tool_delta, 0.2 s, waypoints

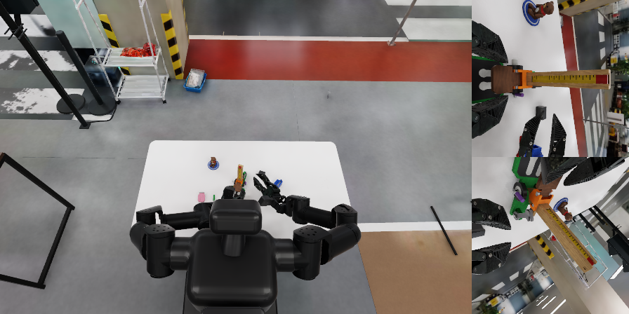R 125 1297 705, -52 20 83, 43 -78 46, 22. L 16 1322 644, 28 48 83, 95 0 -31, 55. Camera 1384, 1 84 54, 100 -1 0

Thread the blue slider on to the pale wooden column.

R489504489504499508526 L497497484500500500501
